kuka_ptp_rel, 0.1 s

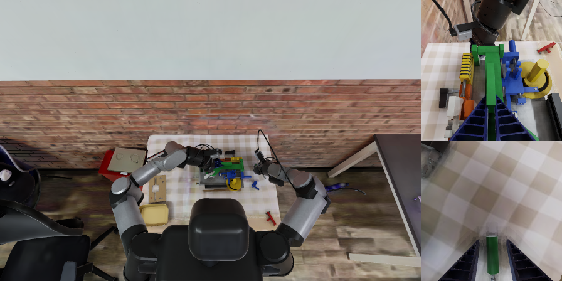R joints 97 -160 -56 -76 29 -2 44, 488 -300 18, 49 25 -84, 51 -86 4, 38. L joints -65 45 -51 -88 -75 -52 -42, 413 -69 238, 1 -82 -57, -100 -1 0, 10. Camera 25 -4 1296, 45 0 -89, -1 -100 0

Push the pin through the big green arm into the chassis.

R: PTP_REL {A1 0.11, A2 -0.09, A3 -0.06, A4 0.11, A5 0.00, A6 0.05, A7 0.00}
R: GRIP(35.3)
L: GRIP(0.0)
